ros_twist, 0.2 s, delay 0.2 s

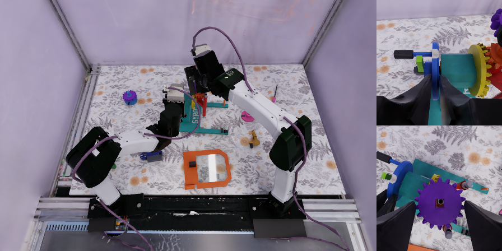R 416 -16 252, 74 24 -63, 32 -95 1, 66. L 395 75 182, 99 -7 -13, -7 -100 0, 9. Camera -194 15 965, 51 2 -86, 1 -100 -1

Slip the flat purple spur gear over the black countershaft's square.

right_twist: {linear: {x: 0.000, y: -0.001, z: -0.005}, angular: {x: 0.01, y: -0.01, z: -0.01}}
right_gripper: {position: 0.026}
left_twist: {linear: {x: 0.000, y: 0.000, z: 0.000}, angular: {x: 0.00, y: 0.00, z: 0.00}}
left_gripper: {position: 0.000}
